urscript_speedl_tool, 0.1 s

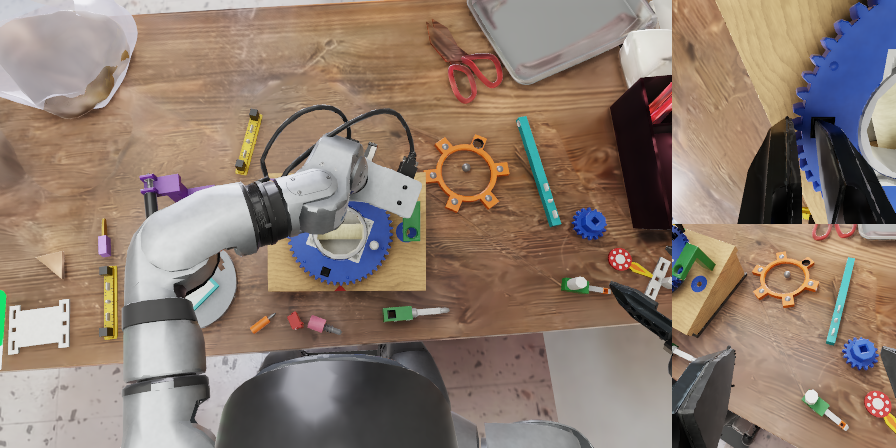R 355 533 78, -44 58 68, 87 8 49, 80. L 29 640 217, 17 97 19, -35 24 -91, 12. Camera 737, 0 97 24, 100 0 0

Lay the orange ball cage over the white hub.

speedl(in_tool([0.000, 0.000, 0.000, 0.00, 0.00, 0.00]), a=5) # right
rq_move(0) # right
speedl(in_tool([0.009, -0.001, -0.021, 0.00, 0.00, 0.00]), a=5) # left
rq_move(255) # left
